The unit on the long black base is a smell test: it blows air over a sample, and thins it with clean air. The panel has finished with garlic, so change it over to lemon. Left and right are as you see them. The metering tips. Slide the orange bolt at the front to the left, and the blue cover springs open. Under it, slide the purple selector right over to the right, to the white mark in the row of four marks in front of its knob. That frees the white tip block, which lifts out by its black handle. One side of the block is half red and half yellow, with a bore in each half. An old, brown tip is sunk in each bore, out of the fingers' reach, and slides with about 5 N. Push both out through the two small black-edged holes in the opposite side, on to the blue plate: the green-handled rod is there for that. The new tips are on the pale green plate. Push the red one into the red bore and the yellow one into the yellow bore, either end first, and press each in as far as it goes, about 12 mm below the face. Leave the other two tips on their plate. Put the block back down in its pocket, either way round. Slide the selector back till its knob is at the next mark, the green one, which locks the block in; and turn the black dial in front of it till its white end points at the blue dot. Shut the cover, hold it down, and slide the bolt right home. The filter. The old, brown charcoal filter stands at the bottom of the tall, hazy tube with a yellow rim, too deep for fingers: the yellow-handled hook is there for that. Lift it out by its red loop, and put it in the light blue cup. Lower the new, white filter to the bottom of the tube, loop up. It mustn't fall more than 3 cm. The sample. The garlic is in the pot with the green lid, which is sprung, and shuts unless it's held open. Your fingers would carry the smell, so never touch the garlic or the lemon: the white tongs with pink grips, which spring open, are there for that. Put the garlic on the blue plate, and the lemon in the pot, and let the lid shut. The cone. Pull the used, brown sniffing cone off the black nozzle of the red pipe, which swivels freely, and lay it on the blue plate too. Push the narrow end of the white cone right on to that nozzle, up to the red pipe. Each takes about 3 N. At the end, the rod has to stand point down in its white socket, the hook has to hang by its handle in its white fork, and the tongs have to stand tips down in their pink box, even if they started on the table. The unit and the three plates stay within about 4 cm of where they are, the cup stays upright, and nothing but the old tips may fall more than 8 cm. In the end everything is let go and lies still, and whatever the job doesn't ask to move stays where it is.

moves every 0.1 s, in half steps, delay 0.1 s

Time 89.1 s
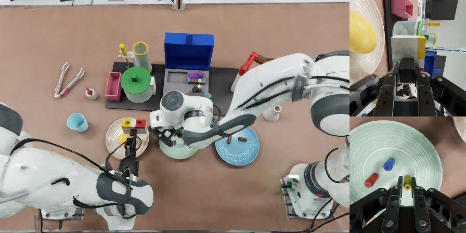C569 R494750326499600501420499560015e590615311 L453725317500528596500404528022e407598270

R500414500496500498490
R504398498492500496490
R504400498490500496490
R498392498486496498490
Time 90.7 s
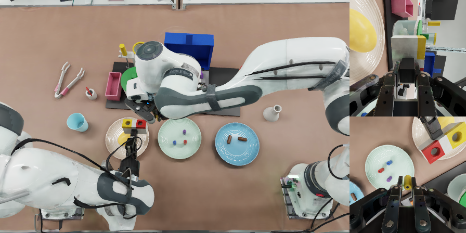C569 R477709329499599484421509560015e591615311 L455725317500528596499404528022e409598270

R420496507488492500490 L548516508
R430504509492494498490 L546516512
R440508509492494498490 L544516514
R448504508494496498490 L544512514
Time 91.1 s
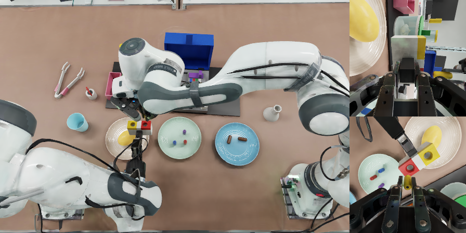C569 R466710330499598482420510559015e583624313 L460727316498527596499404527022e413601271

R456500506494496500490 L540508514502506502490
R468504502494496500490 L532504514502506502490
R480506500494496500490 L524502514502506502490
R490506498496496498490 L520500514502506502490
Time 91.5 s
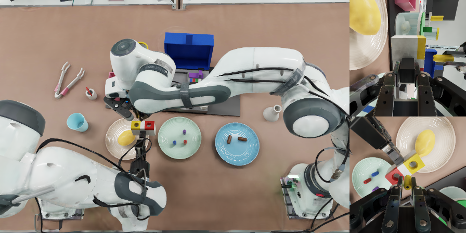C569 R461713331499598481420510559015e578630313 L463728316498527596499404527022e416602271

R494506498 L518500514
R494506496 L518500514
R492506496 L518500514
R492504496 L518500514
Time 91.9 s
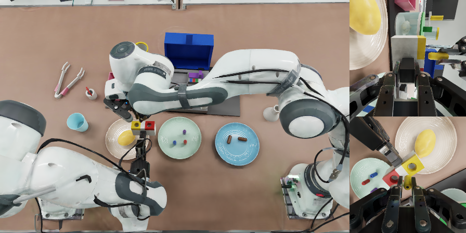C569 R461716330500598481420511558015e577632314 L463728316498527596499404527022e416602272

R490500498 L518500514
R490494500 L514500512
R490492500 L508502508
R490490500 L504502504
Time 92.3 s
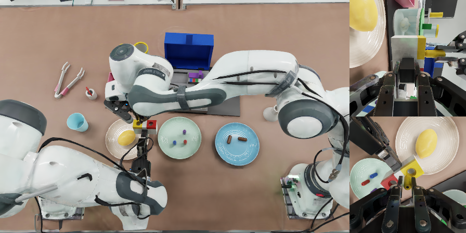C569 R461717330500598481420512558015e576633314 L465728318500526597499403526022e416603272

R492490500
R492490500
R492490500
R492490500
R492490500
R492492500
R496494498
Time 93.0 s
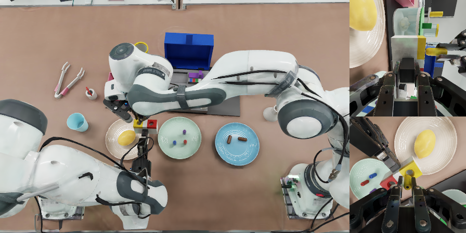C569 R460716330499598481420511558015e576633313 L465728318500526597500403526022e416603272

R500498496
R502498496
R504498496
R504498496
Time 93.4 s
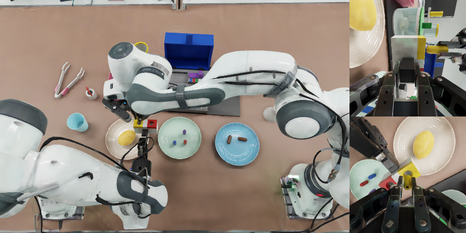C569 R459716330499598481420511559015e576634313 L465728318500526596500404526022e416603272

R504496496
R504498496
R504498496
R504498496
R504498496
R504496496
R504496496
R502498496
R502498496
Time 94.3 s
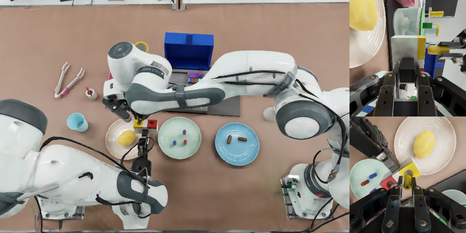C569 R460716330500598480420512558015e575634313 L465728318500526596500404526022e416603272

R502498496
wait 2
R502498496
R498500496
R496502494
R494506494496500500490
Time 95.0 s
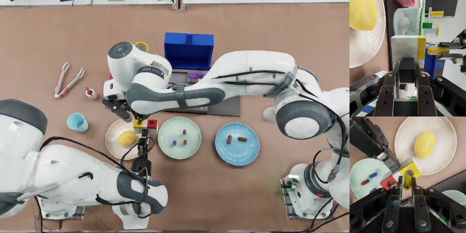C569 R460716330500598480419512557015e575634313 L465728318500526596500404526022e416603272

R492510494
R494514494
R494516494
R496518494
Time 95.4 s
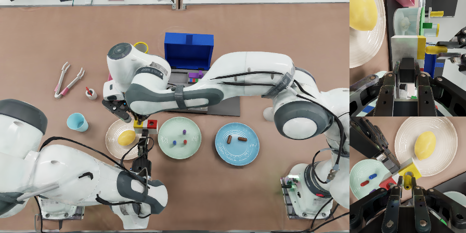C569 R460717330501598479419513557015e575635313 L465728318500526596500404526022e416603272

R496516494
R494520494
R494528492 L500496502
R494532492 L498496502
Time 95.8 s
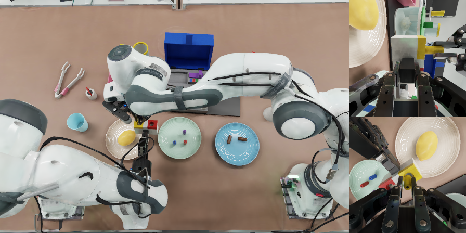C569 R460719329501598479419513557015e574636314 L465729318501527596500404527022e416603272

R496536492 L498494502
R498534492 L498494502
R500526494 L498494502
R500522494 L498494502
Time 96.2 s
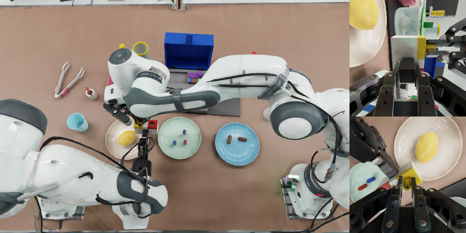C569 R459723328501597478419514557015e574638314 L465729318501527596500404527022e416603272

R500524494 L498492502
R500530492 L498492502
R500530492 L498492504
R500530492 L498492504
R500528492 L498492502
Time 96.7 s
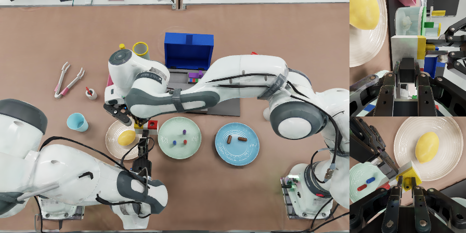C569 R459724328501598478419514557015e573638314 L465729318501528596500404528022e416603272

R502526494 L498492502
R502522494 L498490502
R502520494 L498488504
R502520494 L498486504
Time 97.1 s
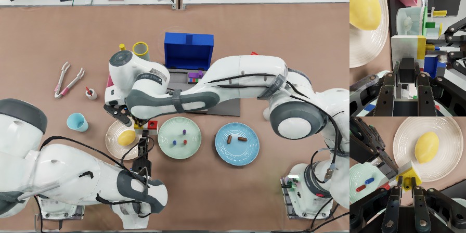C569 R459724328501598478419514557015e573638314 L465730318501528596500404528022e416603272

R502520494 L498486504
R502520494 L498486504
R502508496502500500514 L498486504
R502496498502500500512 L498486504
R504478502502500500512 L498486504
R504460508502500500505 L500488502
